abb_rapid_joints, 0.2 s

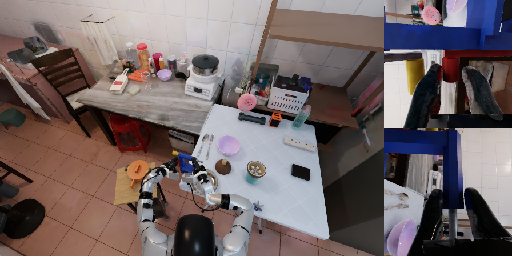R joints -64 -33 66 -20 -27 59 13, 393 18 235, 91 41 -9, 9 2 100, 24. L joints -41 34 -5 37 47 -40 -24, 434 115 155, 76 -60 -25, -26 7 -96, 24. Camera -66 -7 1034, 65 4 -76, 4 -100 -2
T_ROB_R: MoveAbsJ [-63.6,-32.6,66.0,-20.4,-27.1,59.3,12.7], vmax, fine, tool0;
T_ROB_R: g_MoveTo 23.9;
T_ROB_L: MoveAbsJ [-40.7,33.8,-4.8,36.8,47.2,-40.4,-23.8], vmax, fine, tool0;
T_ROB_L: g_MoveTo 23.8;

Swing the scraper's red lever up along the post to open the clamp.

T_ROB_R: MoveAbsJ [-64.2,-32.6,65.6,-20.4,-28.1,58.8,11.6], vmax, fine, tool0;
T_ROB_R: g_MoveTo 0.0;
T_ROB_L: MoveAbsJ [-35.8,36.0,-2.0,30.0,43.9,-40.4,-26.8], vmax, fine, tool0;
T_ROB_L: g_MoveTo 34.3;
